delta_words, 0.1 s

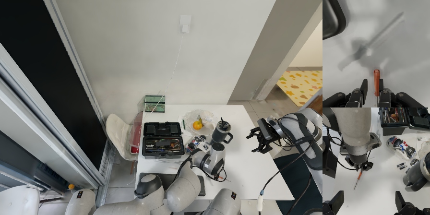R 551 811 463, -50 86 2, 4 0 100, 89. L 419 1111 387, 22 97 -11, 35 3 94, 24. Camera 1146, 1 73 69, 100 -2 0

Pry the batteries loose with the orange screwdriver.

R right 0 tipaway 0 L right 5 down 13 away 1 tipaway 1 tipright 1 open 1
